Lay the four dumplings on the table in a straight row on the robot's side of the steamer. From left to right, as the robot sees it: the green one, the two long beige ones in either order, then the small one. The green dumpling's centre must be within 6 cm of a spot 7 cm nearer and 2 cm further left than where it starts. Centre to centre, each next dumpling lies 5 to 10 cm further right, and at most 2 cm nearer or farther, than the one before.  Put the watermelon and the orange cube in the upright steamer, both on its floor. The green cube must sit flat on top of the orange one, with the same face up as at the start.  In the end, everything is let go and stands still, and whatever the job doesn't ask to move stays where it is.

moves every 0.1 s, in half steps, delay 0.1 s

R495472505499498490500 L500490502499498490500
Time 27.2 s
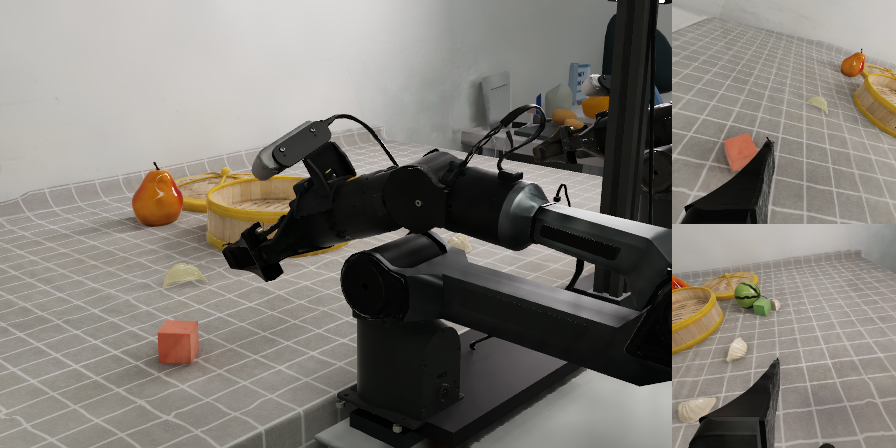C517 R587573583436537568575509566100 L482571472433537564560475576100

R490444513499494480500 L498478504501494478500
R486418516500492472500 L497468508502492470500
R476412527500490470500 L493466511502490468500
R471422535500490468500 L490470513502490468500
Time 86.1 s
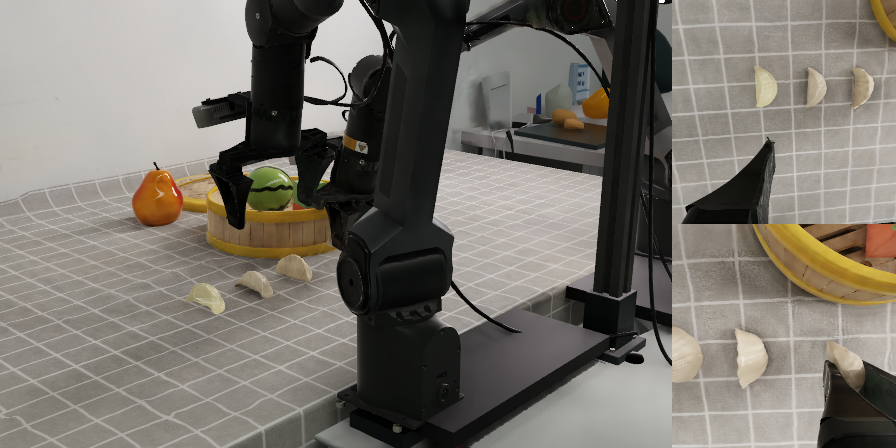C517 R505595538483597516572501569017 L482574503493598518573493568099

R504532502
R504534502
R504532502
R504528502
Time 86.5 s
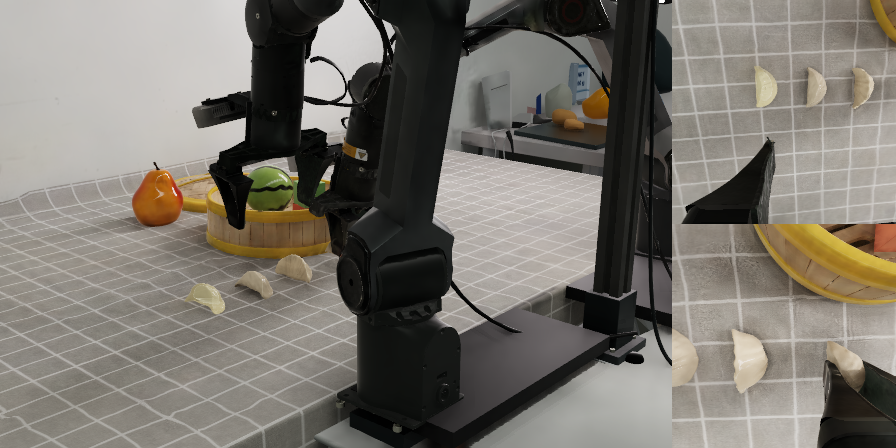C517 R504598538483597516572501569016 L482574503493598518573493568099

R504522502
R504518502
R504518502
R504516502
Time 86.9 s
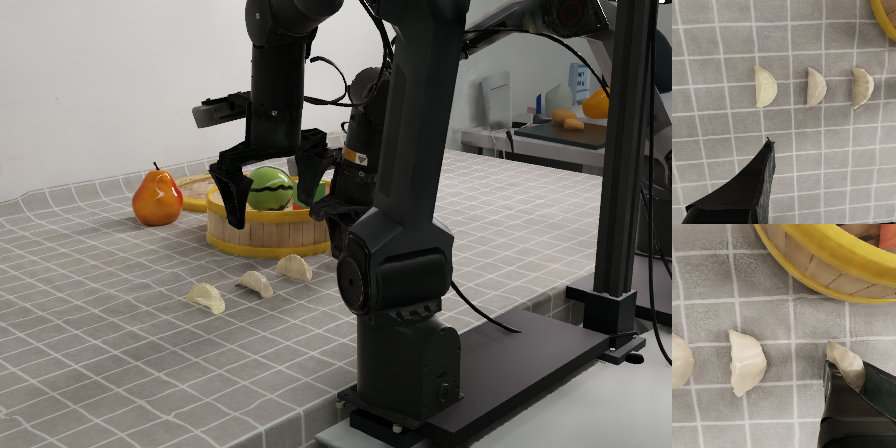C517 R505599538483597516572501569016 L482574503493598518573493568099

R502510502
R502504500
hold
hold
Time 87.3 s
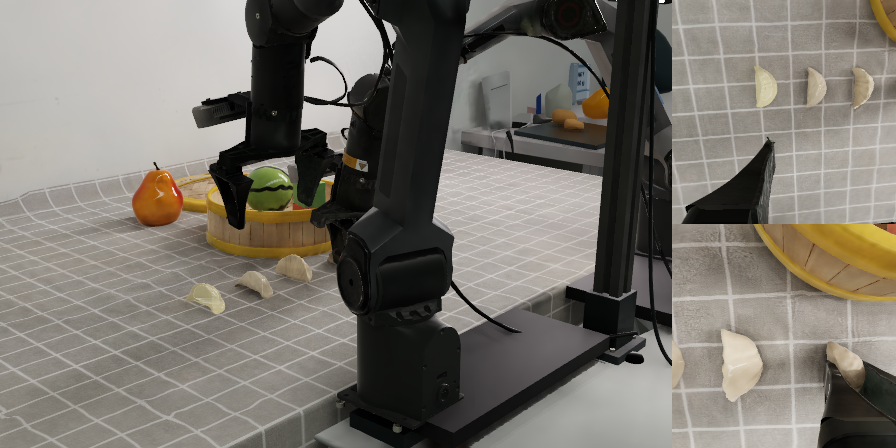C517 R505601538484597517572500569016 L482574503493598518573493568099

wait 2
R500498500500500502528
R500498500500500500528
R500476500500500500522
R500454500500500502505
R512424502494500503518
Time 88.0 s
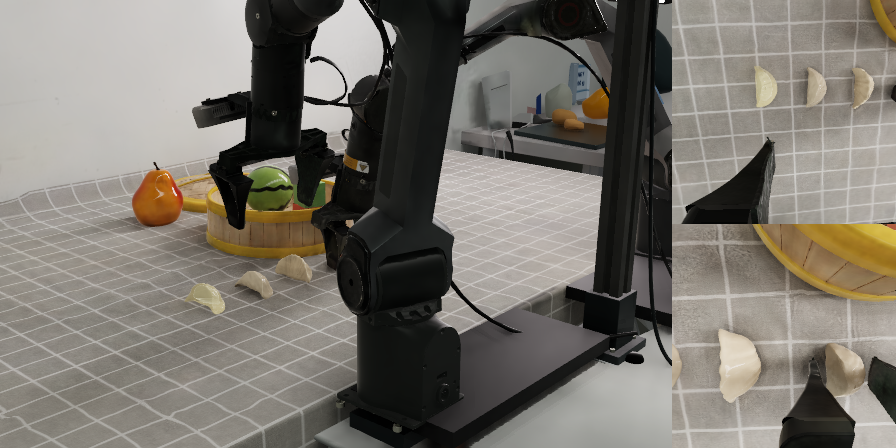C517 R505601538484597517572500569043 L482574503493598518573493568099

R524400501485498504518
R544392500479498503538
R564398502476498501530
R578414504476498499527
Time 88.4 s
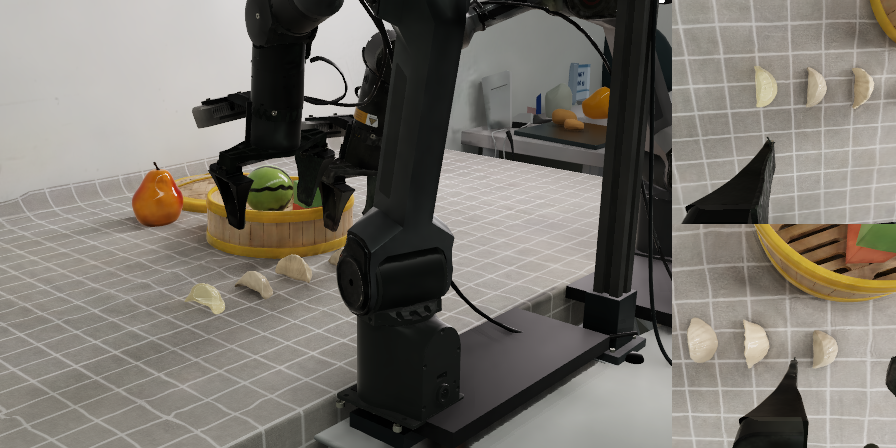C517 R508585538479597510571508570079 L482574503493598518573493568099

R584422503476496497512
R560450502484498498506
R534476498490498497500
R517494496
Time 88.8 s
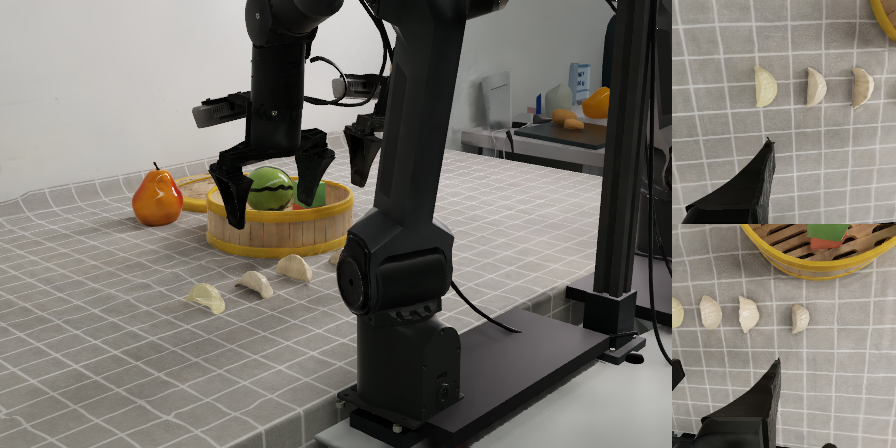C517 R518574539478598500571516569098 L482574503493598518573493568099

R508500497
R508498497
R508498497
R506498499
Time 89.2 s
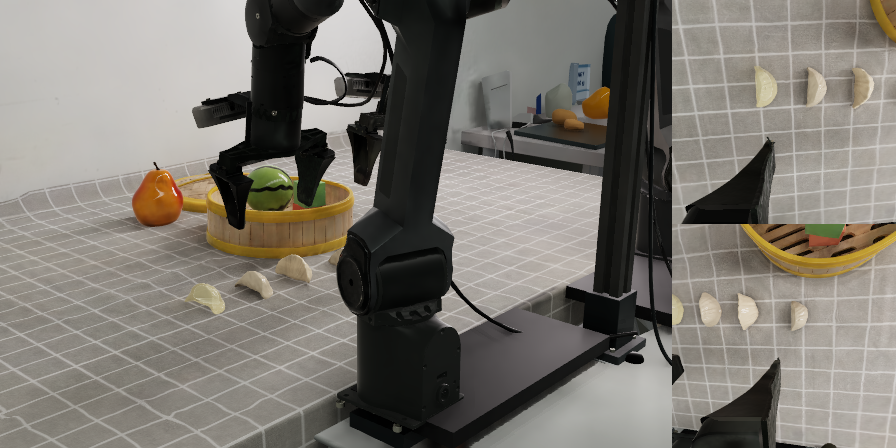C517 R519574539479598499570516569098 L482574503493598518573493568099

R504498499
hold
hold
hold
